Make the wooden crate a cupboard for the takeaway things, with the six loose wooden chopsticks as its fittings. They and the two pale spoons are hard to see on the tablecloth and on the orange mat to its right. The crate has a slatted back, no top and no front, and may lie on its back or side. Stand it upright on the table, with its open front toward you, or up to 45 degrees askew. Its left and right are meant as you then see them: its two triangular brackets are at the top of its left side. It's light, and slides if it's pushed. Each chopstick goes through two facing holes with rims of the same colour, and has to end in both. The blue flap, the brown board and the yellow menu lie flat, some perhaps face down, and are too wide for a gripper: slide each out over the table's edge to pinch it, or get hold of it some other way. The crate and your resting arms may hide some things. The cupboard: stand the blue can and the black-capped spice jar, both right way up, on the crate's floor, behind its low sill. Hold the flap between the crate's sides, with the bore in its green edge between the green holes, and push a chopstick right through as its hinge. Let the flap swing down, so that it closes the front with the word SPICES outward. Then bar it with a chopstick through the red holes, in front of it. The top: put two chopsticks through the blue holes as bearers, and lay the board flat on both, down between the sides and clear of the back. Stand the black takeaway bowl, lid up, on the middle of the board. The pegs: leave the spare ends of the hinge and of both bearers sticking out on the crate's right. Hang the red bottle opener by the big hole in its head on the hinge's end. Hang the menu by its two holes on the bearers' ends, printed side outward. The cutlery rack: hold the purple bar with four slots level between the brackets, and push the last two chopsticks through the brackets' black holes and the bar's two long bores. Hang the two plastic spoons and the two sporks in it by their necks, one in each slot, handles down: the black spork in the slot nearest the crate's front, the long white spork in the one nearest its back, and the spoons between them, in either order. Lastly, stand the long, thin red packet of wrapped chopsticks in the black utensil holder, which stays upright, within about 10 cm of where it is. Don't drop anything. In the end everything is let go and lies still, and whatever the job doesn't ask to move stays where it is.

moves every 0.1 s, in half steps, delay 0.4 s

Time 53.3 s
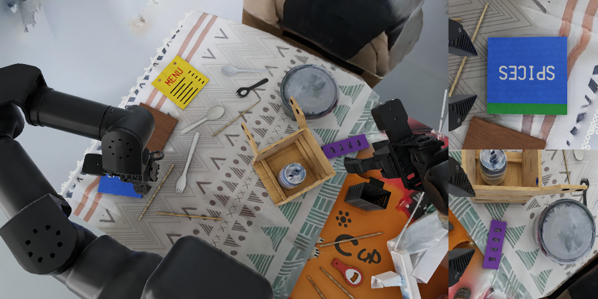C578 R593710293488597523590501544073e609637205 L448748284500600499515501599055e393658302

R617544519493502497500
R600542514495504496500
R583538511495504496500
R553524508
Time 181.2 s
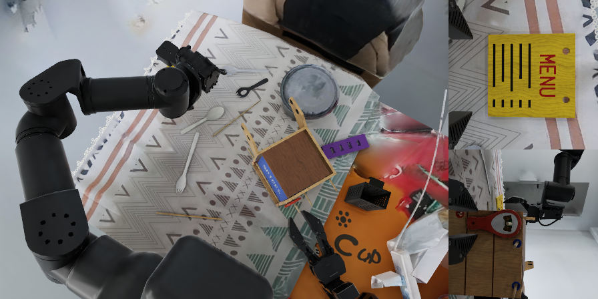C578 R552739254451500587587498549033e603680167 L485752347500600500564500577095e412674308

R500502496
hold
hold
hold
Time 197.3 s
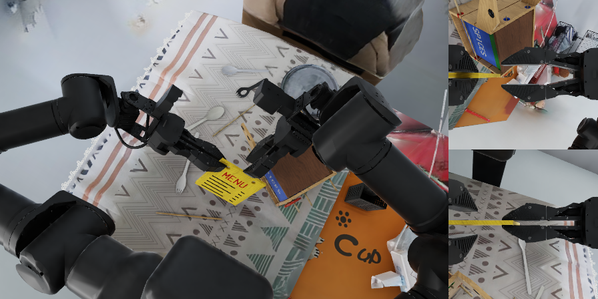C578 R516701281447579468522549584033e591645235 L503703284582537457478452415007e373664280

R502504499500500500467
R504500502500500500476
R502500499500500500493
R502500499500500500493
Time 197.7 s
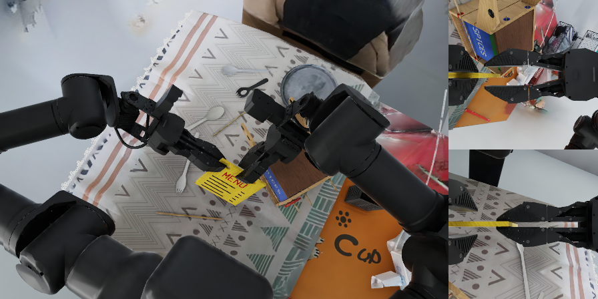C578 R512705279447578467521550584024e591648235 L503703284582537457478452415007e373664280

R502500499500500500493
hold
hold
hold
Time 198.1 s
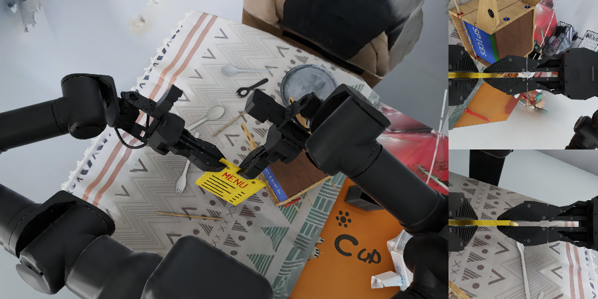C578 R513705280447578467521550584007e591647235 L503703284582537457477452415007e373664280

hold
L500500500500500500508
hold
L500500500500500500514
L500500500500500500513
L500500500500500500513
L500500500500500500506
L474490512
L451478524
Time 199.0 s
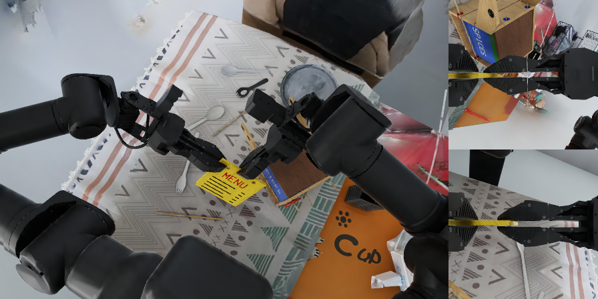C578 R513705279446578467521550584007e591647235 L503703284582537457477452415016e373664280

L450472533
L455476529
L468484521
L481490515
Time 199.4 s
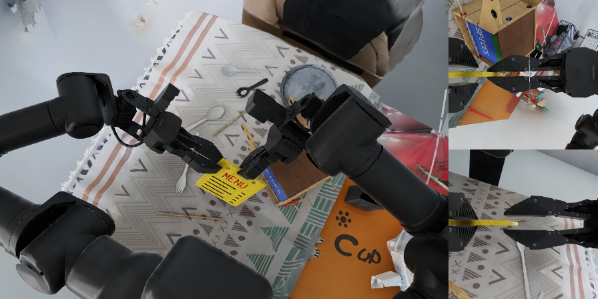C578 R513705279446578467521550584007e591647235 L498702285582537456477452416021e372667277

L490496507
L497500502
hold
hold
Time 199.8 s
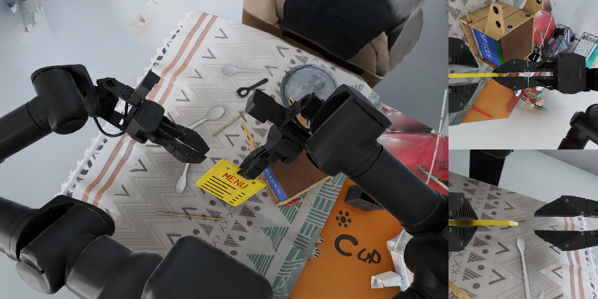C578 R513705279447578467521550584007e591647235 L491698290582537457477453415021e370672271

R506500487502496499494 L502512506499496503500
R513498475503494498494 L507524510501492502500
R529496445508488497494 L516550525502486503500
R542494421509480496494 L526572536503480505500
R555492398513474494494 L529590545504476507500
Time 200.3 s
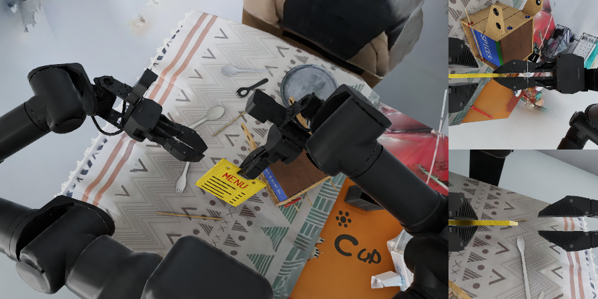C578 R513706278447578467520549585007e593647233 L491698291583538458479453414021e370672270

R560492387515472493494 L531596551504476507500
R577496405520468490494 L517584556495480515500
R589502428525464486494 L503570560487482520500
R609510470532462479494 L484544575479488526500e530472561
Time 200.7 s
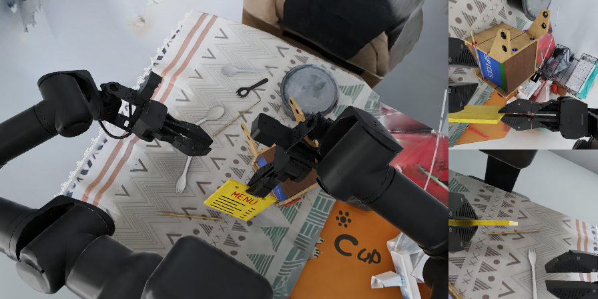C578 R521705263454582466510543590007e600645222 L495711299587542472492456411021e371671273

R623518499537458476494 L467530578470492531500e540516550
R625536519537458476494 L461504587466494536500
R617552526535458477494 L460488585465498537500
R599562528529460479494 L475488568475498542500
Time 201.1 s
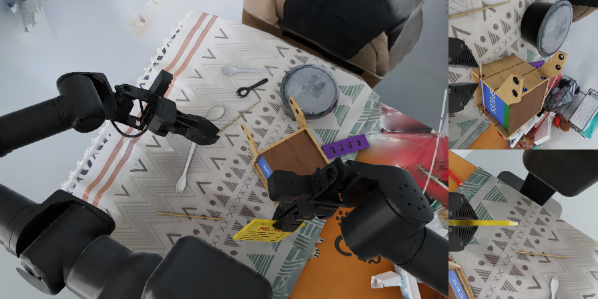C578 R539705250471592472489526596007e609641202 L496727310583551478510448415021e376670282

R589568531524464482494 L489496553486494545500
R546552527513480491494 L510510520505496544500
R512532523503494498494 L521526499516498547500e556464550
R493516519 L525542479526500555500e549454547
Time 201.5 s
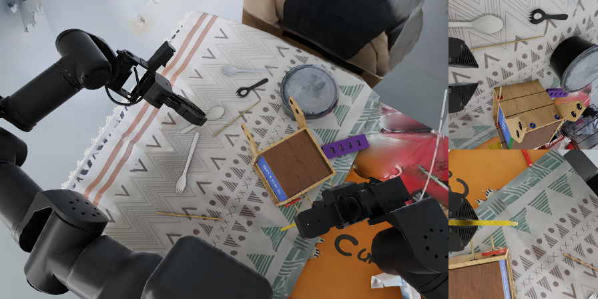C578 R563713256495600493460504592007e612642187 L487730324565568467530436429021e388675293

R494510513 L528552470534500564500e557452547
R497506507 L532560465540498572500e571458547
R499502503 L529568460544498579500e593470547
L516572459537498571500e592484538
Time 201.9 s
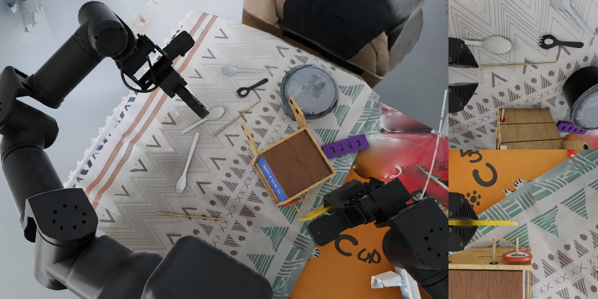C578 R568721261500600499452500587007e612645184 L490733326545585473548451427021e401674303

L504574462530498561500e585494528
L496562472516502540500e556500516
L496542483502504511500
L496522505
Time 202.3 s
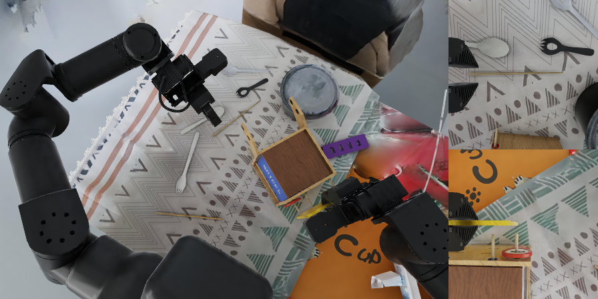C578 R568721262500600499451500587007e612645186 L497742322517598492560484422021e411670308

L499516498
L502508499
hold
hold
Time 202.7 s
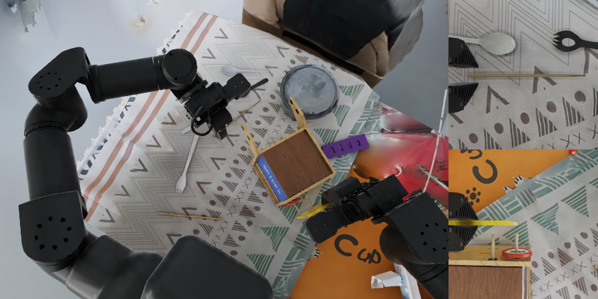C578 R568721262499600499451500587007e612645186 L497752319500600500561499420021e419671311

hold
hold
hold
hold
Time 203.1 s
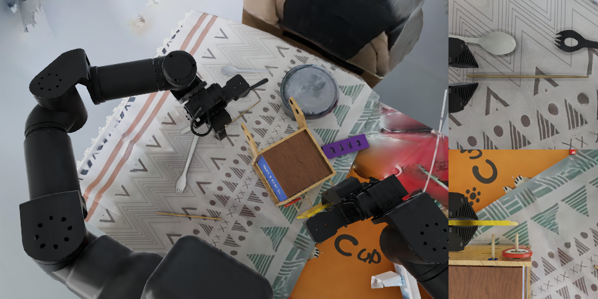C578 R568721262499600499452500587007e612645187 L497753318500600499561499421021e419671311

R496502505
R494502509
R494502506
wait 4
R498498501
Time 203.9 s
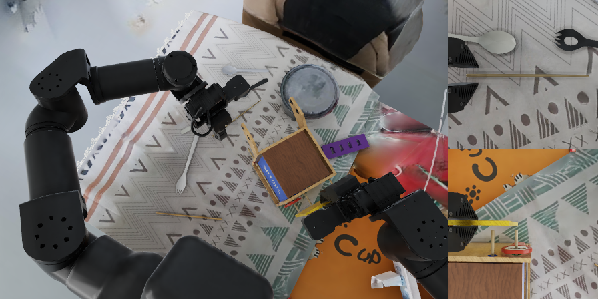C578 R567722263499600499452500587007e612645188 L497753318500600499561499421021e419671311

R498498504
R494498506502500499494
R493498512
R489498517
R489498519
R489498519
R490500518
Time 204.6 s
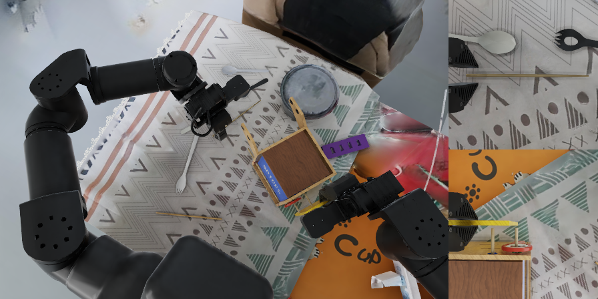C578 R566722264500600500452500588007e612645190 L497753318500600499561499421021e419671311

R491500515
R495500510
R497500507
R498500504e498490504
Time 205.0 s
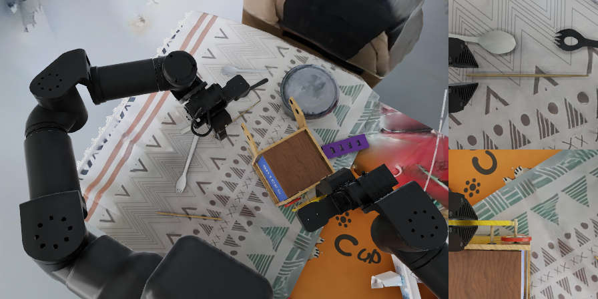C578 R564721268500600500452500587007e612645193 L497753318500600499561499421021e419671311

Re499490503
hold
hold
hold
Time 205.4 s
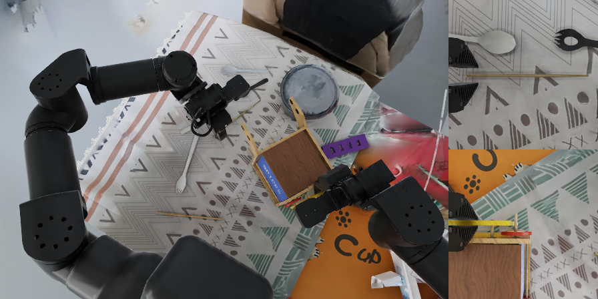C578 R564721269500600500452500588007e611644195 L497753318500600499561499421021e419671311

L504492509500506500500
L510484520500512500500
L526460547503526501500
L537442569504538500500
L551422593505546497495
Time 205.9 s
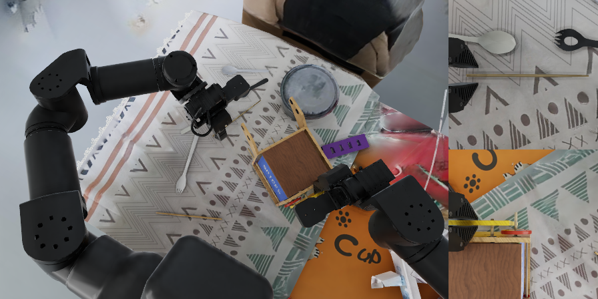C578 R563721269500600500452500588007e611643195 L497753318500600499559499419021e422671311

L555416603502550496495
L555402610504564500493e579336508
L559384621506578501495e582318497
L564368613507594503493e575320487
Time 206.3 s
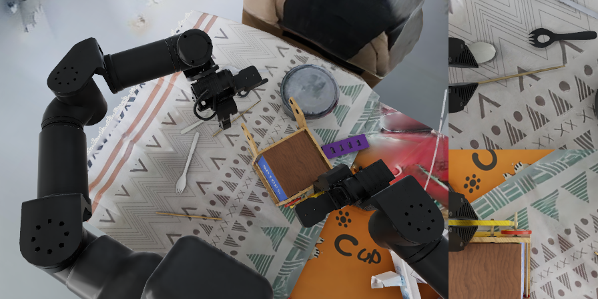C578 R563721269500600500452500588007e611643195 L503745329501600500539499408021e432665314

L563354600506610506495e569330481
L552356554506626513495e552348478
L534366509508638519500e539368475
L518390443507640526500e521390477
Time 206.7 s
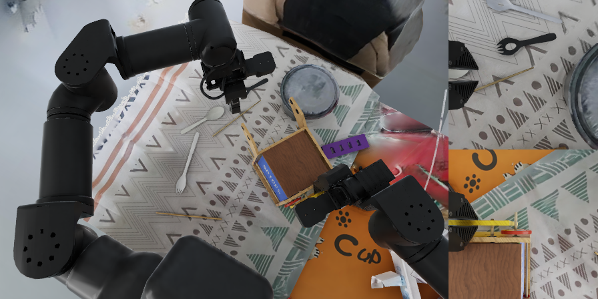C578 R563721269500600500452500588007e611643195 L513740338507600501522499403014e441651315

L502424394507632529500e511416481
L502462367504608521500e507444486
L516488373501578509500
L518502407500552504492
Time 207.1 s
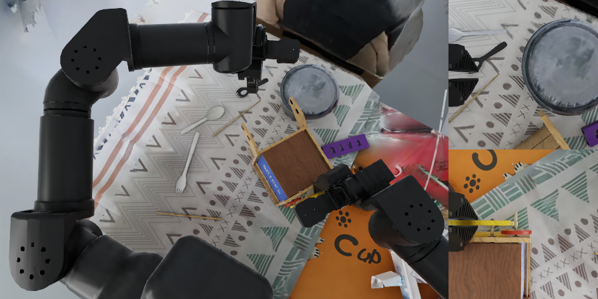C578 R563721269500600500452500588007e611643195 L526723342510600500466504406008e447636314

L519510423501540502492
L512518456500520500500
L508524476500506500500
L502520489
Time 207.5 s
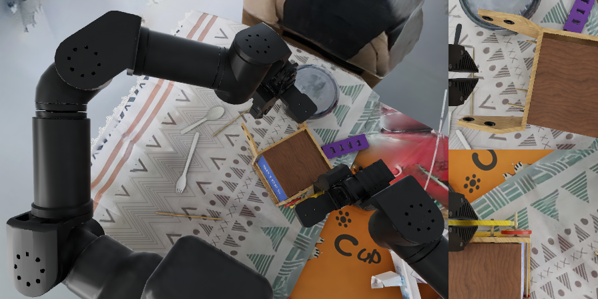C578 R563721269500600500452500588007e611643195 L529719317500600500417500444004e450627311

L501514490
L500506496e500512504
L500502496e498510504
L499500498
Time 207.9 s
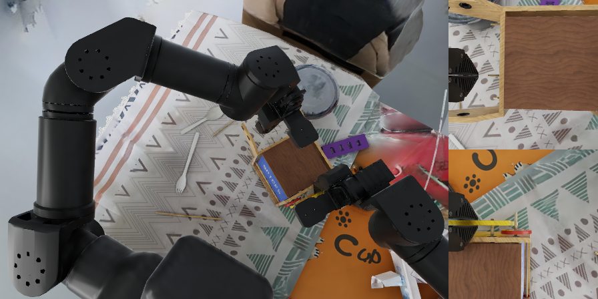C578 R563721269500600500452500588007e611643195 L531722311500600500413500451000e453628311

hold
hold
hold
L502502496
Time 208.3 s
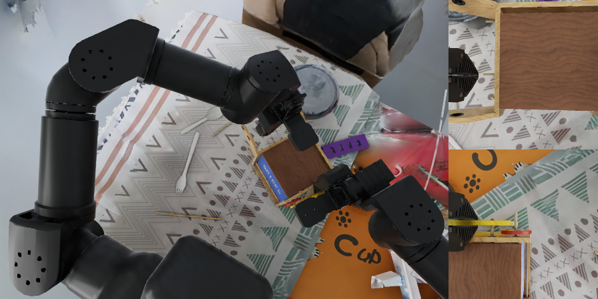C578 R563721269500600500452500588007e611643195 L531723311500600500413500452000e453629311

L506504491
L505504492
L505502492
L505500492
L507500488
L507500488
L504500488
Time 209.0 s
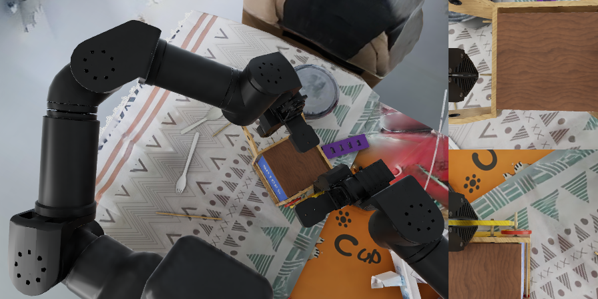C578 R563721269500600500452500588007e611643195 L531723310500600500413500451000e454629311

L503500491
L504500488
L506500484
L506500487
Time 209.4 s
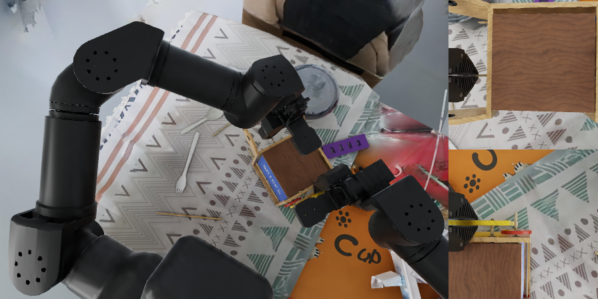C578 R563721269500600500452500588007e611643195 L532723309500600501413500451000e455629311

L506500487
L500500500500500500500
hold
hold
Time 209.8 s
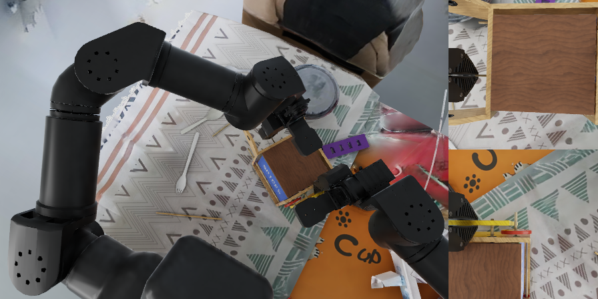C578 R563721269500600500452500588007e611643195 L532723309499600501413500450000e455629311

hold
R500498500
R500494500
R500496500
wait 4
L500500500500502500500
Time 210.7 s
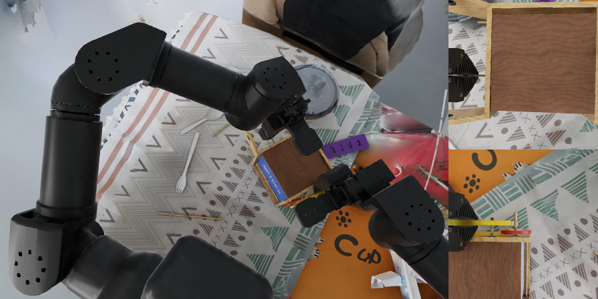C578 R563721269500600500452500588007e611643195 L532723308499600501413500450000e455629311

L501498497499504498500
L502500496
L501500494
L503500493
L505500490
L503500493
L502500496
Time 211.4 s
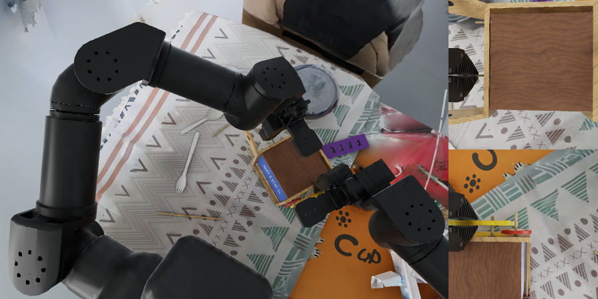C578 R563721269500600500452500588007e611643195 L533723308500600501412501452000e455629310

hold
hold
R500498500500500500507 L498500501
L495500503
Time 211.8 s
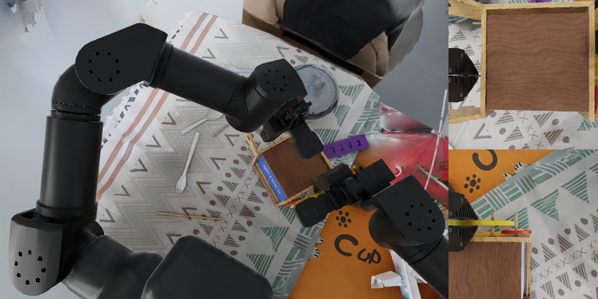C578 R563721269500600500452500588007e611643195 L533723307500600501412501452000e456629310

R500500500500500500514 L492498513
R499502498500500500505 L487496520
R499500498500500500505 L486476523
L489456524
R500492500 L494442520
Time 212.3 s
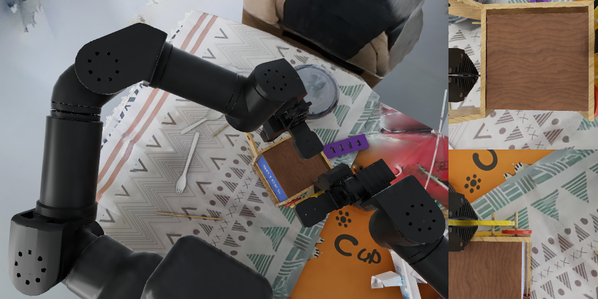C578 R564721269500600500452500588009e611643195 L533723307500600500412500452000e455629310

R500482500 L496438519
R503464501 L497444514e483488499
R503452498 L497452514e484494501
R503446498 L498472508
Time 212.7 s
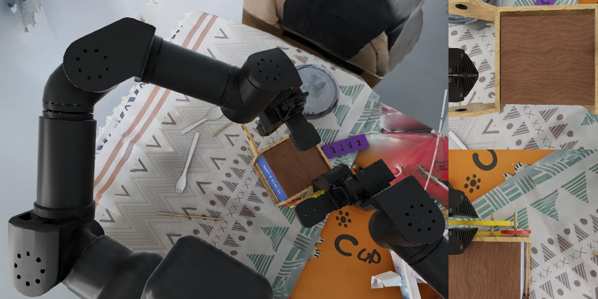C578 R563720269500600500451500587014e611643195 L530716311500600500412500452000e452626310

R504446495 L500482507
R503460498 L499490506
R503476501 L500494504
R502490499e498484497 L499498503
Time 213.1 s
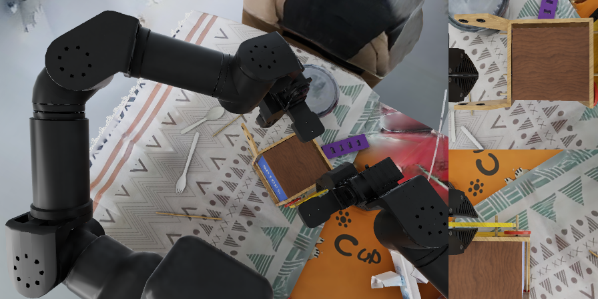C578 R564712268500600499452501588014e611640194 L530707312500600500412500452000e449624310

Re499486498
hold
hold
hold
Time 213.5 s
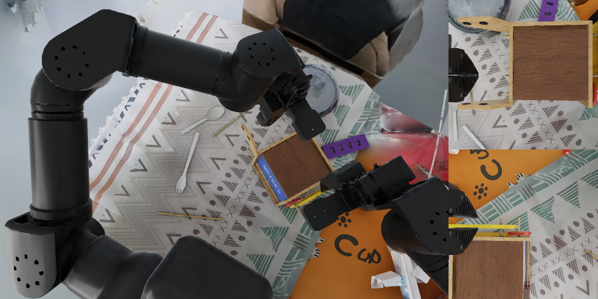C578 R564706268500600500452500587014e611638193 L530706313500600501412500452000e449623310

hold
hold
R505502511500504500500 L487498501495502496500
R512502523500506500500 L475498502493504493500
